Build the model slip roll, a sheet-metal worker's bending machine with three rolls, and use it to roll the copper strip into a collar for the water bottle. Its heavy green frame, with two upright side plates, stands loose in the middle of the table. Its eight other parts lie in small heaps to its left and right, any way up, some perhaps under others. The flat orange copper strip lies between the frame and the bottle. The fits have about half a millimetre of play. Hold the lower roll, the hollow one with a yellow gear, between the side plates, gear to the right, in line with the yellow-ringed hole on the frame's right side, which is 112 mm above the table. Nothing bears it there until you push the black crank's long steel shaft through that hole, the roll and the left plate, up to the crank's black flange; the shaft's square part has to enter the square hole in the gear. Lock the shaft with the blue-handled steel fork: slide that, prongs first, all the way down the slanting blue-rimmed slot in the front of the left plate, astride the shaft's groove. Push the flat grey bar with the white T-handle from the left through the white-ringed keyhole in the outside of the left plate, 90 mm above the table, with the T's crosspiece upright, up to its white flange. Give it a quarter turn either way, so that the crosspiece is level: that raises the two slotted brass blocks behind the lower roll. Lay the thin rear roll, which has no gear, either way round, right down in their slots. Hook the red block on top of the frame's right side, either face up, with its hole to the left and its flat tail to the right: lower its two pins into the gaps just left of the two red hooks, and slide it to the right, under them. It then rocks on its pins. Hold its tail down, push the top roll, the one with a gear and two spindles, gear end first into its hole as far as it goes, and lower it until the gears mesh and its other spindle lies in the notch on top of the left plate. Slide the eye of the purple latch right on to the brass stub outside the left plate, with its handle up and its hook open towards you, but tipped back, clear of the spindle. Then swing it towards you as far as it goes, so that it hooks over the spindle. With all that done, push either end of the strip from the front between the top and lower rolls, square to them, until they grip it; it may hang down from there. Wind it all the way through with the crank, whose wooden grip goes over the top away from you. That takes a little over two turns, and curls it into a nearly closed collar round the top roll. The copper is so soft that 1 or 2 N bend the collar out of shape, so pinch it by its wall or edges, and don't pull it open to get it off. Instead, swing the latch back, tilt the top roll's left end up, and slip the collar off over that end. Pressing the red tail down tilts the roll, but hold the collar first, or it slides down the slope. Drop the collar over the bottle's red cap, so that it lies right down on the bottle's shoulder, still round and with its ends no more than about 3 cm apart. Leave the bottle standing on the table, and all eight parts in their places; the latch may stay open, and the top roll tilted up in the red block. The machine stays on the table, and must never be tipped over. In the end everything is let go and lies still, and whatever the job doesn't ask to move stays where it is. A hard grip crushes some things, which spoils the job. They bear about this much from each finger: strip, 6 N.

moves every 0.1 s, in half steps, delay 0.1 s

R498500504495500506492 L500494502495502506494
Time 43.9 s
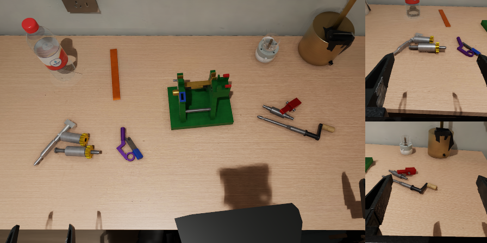C568 R599625271492503600600497508094 L440631252498511599600500502094

R495498506491498513492 L500492504489502513495
R495498510482498520488 L501486510480504520492
R493498513477498524492 L501484514473506523494
R490498515473500527488 L500484520469508525492
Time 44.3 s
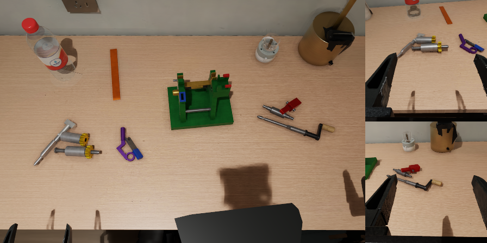C568 R599626272491510599599509508082 L440628252499517599599511499086

R490500517473500529491 L499484524467508527494
R494498517473504529488 L499486530465510526492
R490502519473502527492 L495488532467510527494
R490502519473504527488 L496492536465514524492
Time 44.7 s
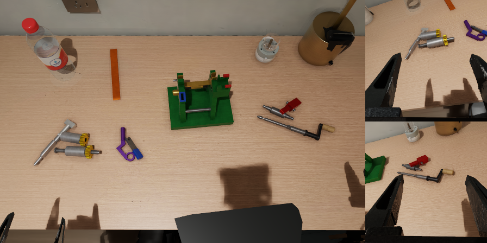C568 R597626276489526596595531503067 L440623256500533594595530489077

R492502519473506529491 L498494538465516524494
R494502521473508529495 L502496542465520524500
R492504521473506527500 L500500542465518522500
R492506521473508527500 L489504545466516520500
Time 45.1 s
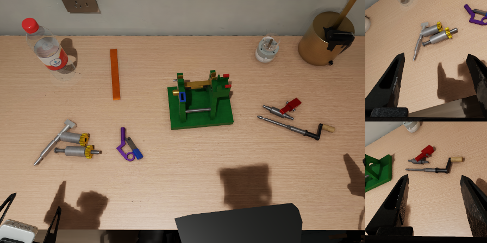C568 R596627279487540591587549491057 L441620262504550586585543471070

R494506521473510527500 L485506549466514520500
R492508521473510525500 L483510550466514518500
R492508521471512525500 L490512553466522518500
R490510521471512525500 L490518553466522517500
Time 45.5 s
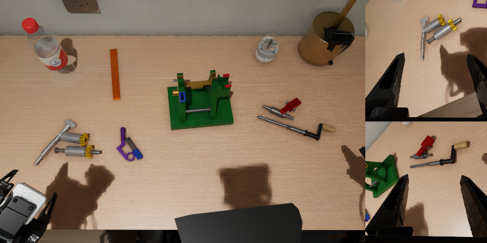C568 R595629283485554583574562473057 L439619270505565575573550452070

R490510523473512525500 L488522555466524515500
R491512523473514525500 L488528555466526515500
R492512521471514523500 L486532557466524513500
R494512521471516523500 L486538555467526511500
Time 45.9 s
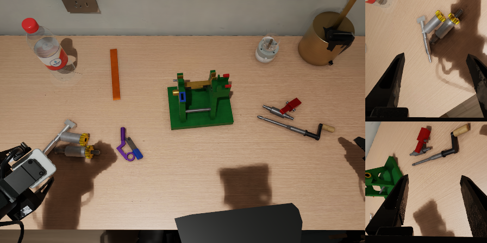C568 R593632288483567572557567452057 L437620280508580560553547430070

R493514523473518523500 L486542555467528509500
R493516523474520521500 L484548555467526507500
R494516521472518521500 L482552554467528505500
R492518521472518521500 L483558550468528503500
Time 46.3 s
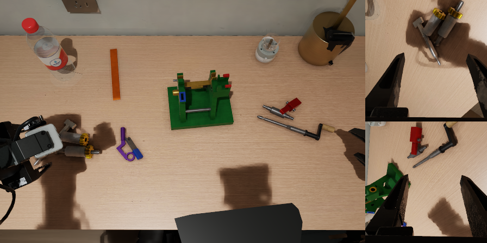C568 R593635291481575563540564435057 L436625288512588545535539415070

R493518523472520521500 L483562550468528503500
R494520521472520519500 L483568546468530501500
R496520522472522517500 L483572544468530499500
R494522519472522517500 L482580540468530497500
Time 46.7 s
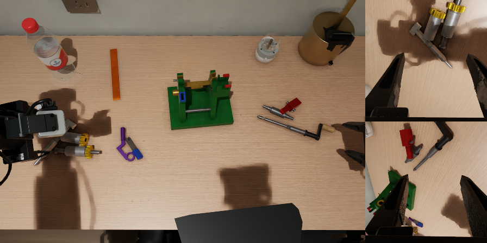C568 R592639295478583551520555419057 L433633297517595527513525404070

R494522519472522517500 L482584538470530495500
R496524520472524517500 L482586532471530491500
R496524520474524515500 L483584526473526491500
R497516512483514510500 L486562515479514494500
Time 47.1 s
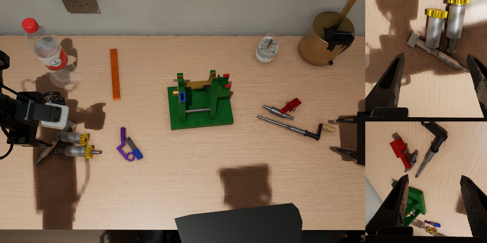C568 R591645299476590537497537407057 L431646304523597506488509401070

R497516512483514510500 L491552509483510494500
R497520514477522512500 L491546507487514493500
R496526518472524513500 L493536505490508495500
R494526515475522511500 L494524499492500497500
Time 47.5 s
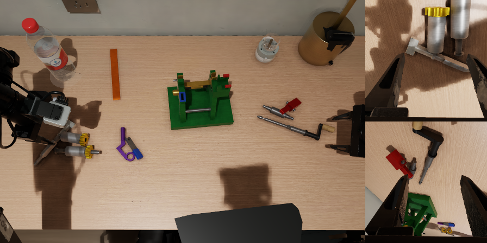C568 R590648301474592529484525405057 L430652306526597498481503402070

R497516512483514508500 L496510498
R497512508485510506500 L496506498
R497512508485512506500 L496506498
R497512508487512505500 L496506498
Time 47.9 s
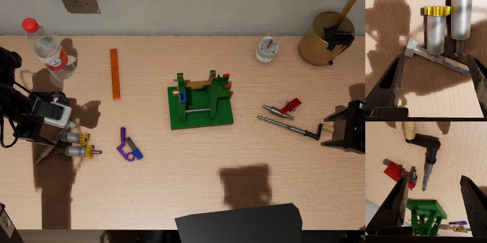C568 R590652303472594519471511405057 L429654306526596496480501402070

R497512506489512505500 L498506498
R497512506487512505500 L500504500
R497512508487512505500
R497508506491508505500
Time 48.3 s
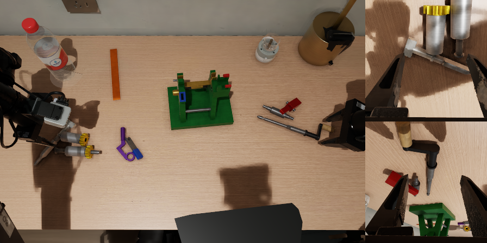C568 R590654304471594515464504407057 L429654306527596495481501402070

R498502504
hold
hold
hold
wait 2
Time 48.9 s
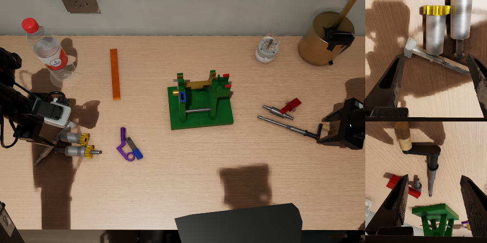C568 R590655304470594513462501408057 L429654306527596495481501402070

hold
hold
R494520501498500500471 L504512498500500500460
R488540503496498498471 L510526497500500500460
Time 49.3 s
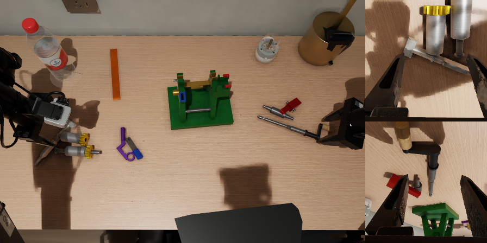C568 R590655305469594514461501408051 L429655306527596495481501402064

R488534501496498498483 L511520495500500500472
R486532499 L513518495500500500491
R488530501 L510520497
R490524499 L510516497
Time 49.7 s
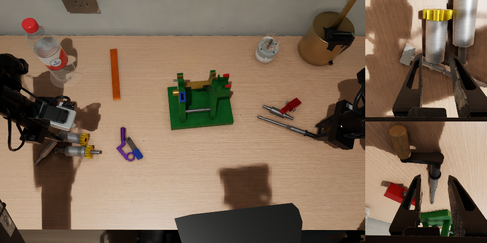C568 R588661306470594513461500408029 L430660305527596495482500402030

R492522497 L506510499
R492520501 L506510501
R492522501 L506510499
R492516499 L504506498
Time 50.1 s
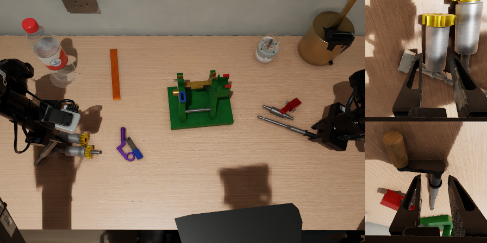C568 R586666306470594512461499408029 L432663305528596495481500402030

R496508498 L502500498500502500519
L502498500500502502519
L502498500500500502512
hold
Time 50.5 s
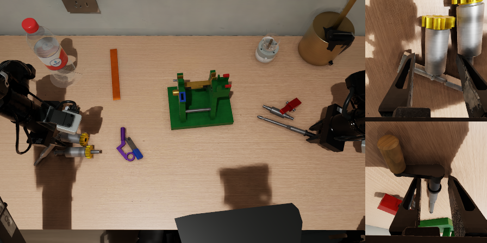C568 R586667306470595512461499408029 L432663305528596495481500402047

hold
hold
hold
L502504500500500500485
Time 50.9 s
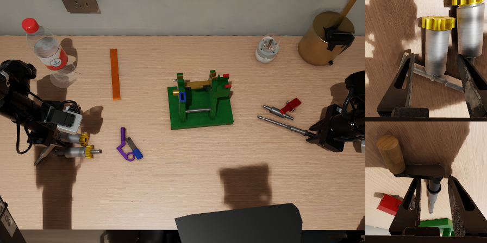C568 R586667306470595512461499408029 L432663305527596495481500402048

L502510500502500500485
R498500500500500500471 L504514498500500500490
R500500500500500500471 L504514498
R500500500500498500484 L504510500
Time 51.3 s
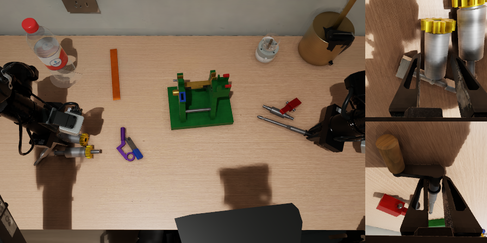C568 R586667306470595512461499408014 L433665305527596495481500402034

R500500500500500500489 L502508500
R500498500500500500489 L500506498
R500498500500500500489 L500504500
hold
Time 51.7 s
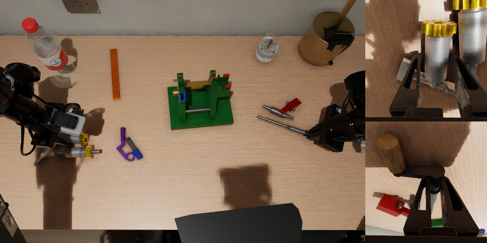C568 R586667306470595512461499408012 L433665305527596495481500402033

L500504500500500500466
L500504500500500500466
L500502500500500500475
L500502500500500500475
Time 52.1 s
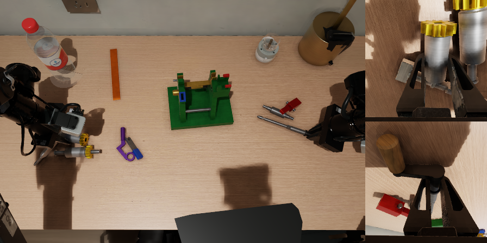C568 R586667306470595512461499408012 L433666305527596495481500402025

L500502500500500500475
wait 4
R500480500 L500478500
R500460502 L500456500
R491444525506492501490 L516434502510498499490
R485438545510486501490 L532422501520496500490
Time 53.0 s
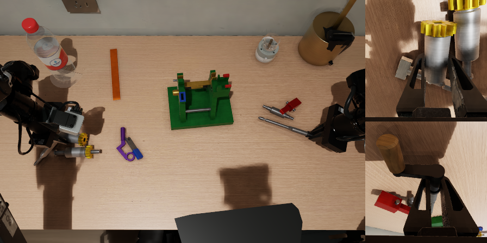C568 R586663305470595509462497408012 L433663304527596494482499402025

R480448556512480503490 L547412493528498501490
R478458556512478503490 L552408487532498499490
R476466556510478503490 L554410484534498498490
R482476538506486501490 L537430488526500499490
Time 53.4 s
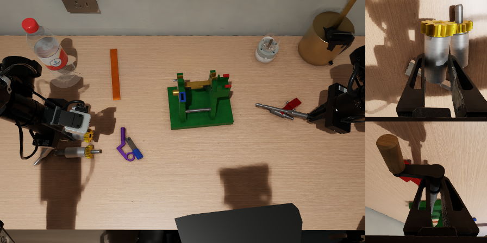C568 R583654314468594511474503403012 L441652303527596506485510402025

R482476536506486501490 L539430488528500499490
R478474538508480501490 L545430489530496499490
R475466550512478503490 L556420486534498500490
R480476536508486503490 L539434490526500499490
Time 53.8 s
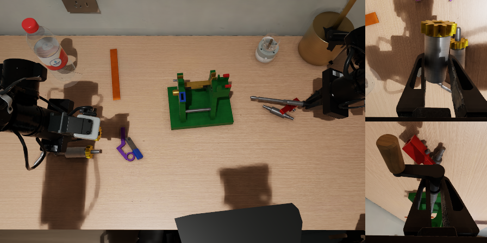C568 R579649320467594510486506401012 L448644301527594520489524404025

R479478532506486503490 L541436490528500499490
R475474531508480503490 L547436493532496499490
R472470537510478503490 L559428490534498500490
R471474531510480503490 L563426493538500498490
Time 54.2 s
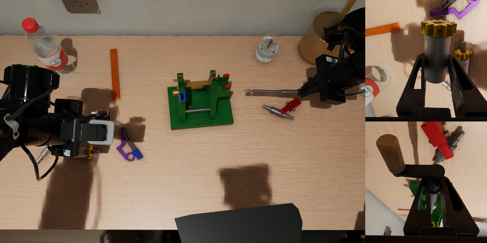C568 R576645326465593510498510400012 L456636300525590535492538408025

R469476527508482503490 L569428497541500496490
R472482519506486503490 L559440496532500497490
R470488513506494503490 L562446501534500498490
R465494506 L568448507539498496490
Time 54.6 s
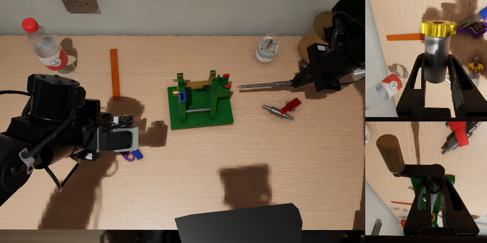C568 R571642330463593509509513401012 L467627302522581554494556418025

R470494503 L560458502531500495490
R483496504 L559464508531500495490
R495498506 L564468519534496498490
R499498506 L557476514528500497490
